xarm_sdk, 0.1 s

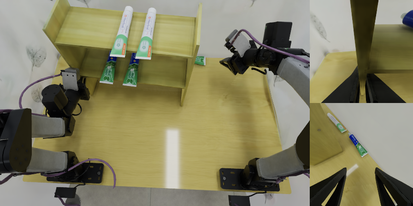R 423 -240 185, 56 46 -69, 75 -64 18, 57. L 352 323 127, 96 -10 -28, -10 -99 0, 8. Camera -38 4 779, 40 4 -91, 4 -100 -2
right.set_servo_cartesian([423.2, -239.5, 184.9, 165.2, -44.5, 60.2])
right.set_gripper_position(541)
left.set_servo_cartesian([351.6, 322.9, 126.8, -179.7, -73.9, -6.1])
left.set_gripper_position(79)

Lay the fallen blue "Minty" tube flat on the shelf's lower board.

right.set_servo_cartesian([468.8, -189.0, 146.9, 149.8, -51.2, 89.7])
right.set_gripper_position(533)
left.set_servo_cartesian([344.3, 352.2, 126.1, -181.5, -74.0, -1.8])
left.set_gripper_position(0)
